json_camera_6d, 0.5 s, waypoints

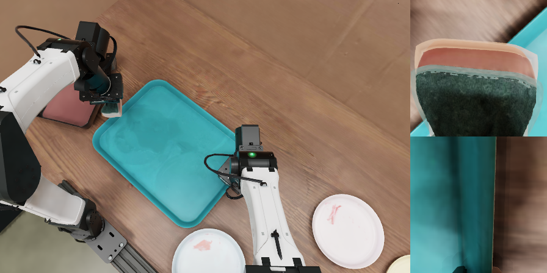R 77 123 749, -12 28 95, 76 65 -10, 11. L -260 -106 743, -4 20 98, 100 -8 5, 29. Camera 761, 0 -36 -93
{"right": {"position": [0.077, 0.123, 0.749], "rotation": [0.644, -0.707, 0.292, 0.756, 0.648, -0.096], "gripper": 0.011}, "left": {"position": [-0.260, -0.106, 0.743], "rotation": [-0.085, -0.978, 0.191, 0.996, -0.076, 0.053], "gripper": 0.029}}

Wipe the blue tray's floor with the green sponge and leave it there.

{"right": {"position": [0.077, 0.123, 0.749], "rotation": [0.643, -0.710, 0.288, 0.757, 0.646, -0.099], "gripper": 0.000}, "left": {"position": [-0.210, -0.074, 0.759], "rotation": [0.208, -0.965, 0.160, 0.977, 0.199, -0.073], "gripper": 0.015}}
